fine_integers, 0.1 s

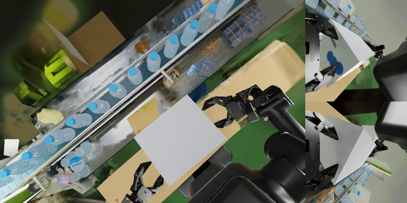R 154 -176 269, 21 89 -40, 93 -6 35, 95. L 145 116 274, 15 -90 -40, -88 6 -46, 95. Camera 353 -33 1082, 3 -3 -100, -68 -74 0
15407,-17578,26854,-14707,-17369,-13248,9460,14534,11554,27356,12994,-18975,13573,9460

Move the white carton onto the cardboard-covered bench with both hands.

13037,-16633,25362,-14157,-17669,-13687,9460,11975,10744,25611,12457,-19159,14102,9460
